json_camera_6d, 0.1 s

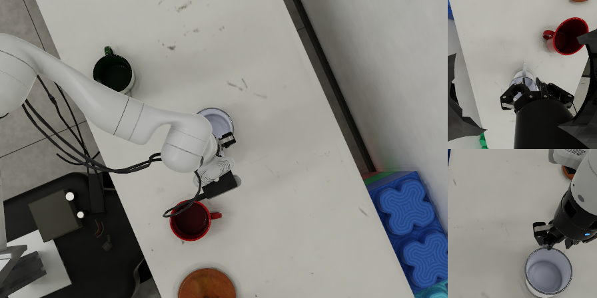R -33 6 1365, 8 4 100, -90 43 6, 40. Camera 1493, 0 -4 -100
{"arm": {"position": [-0.033, 0.006, 1.365], "rotation": [0.424, 0.903, -0.070, -0.902, 0.428, 0.060], "gripper": 0.040}}

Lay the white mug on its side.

{"arm": {"position": [-0.019, 0.014, 1.367], "rotation": [0.409, 0.913, 0.004, -0.912, 0.408, 0.029], "gripper": 0.040}}
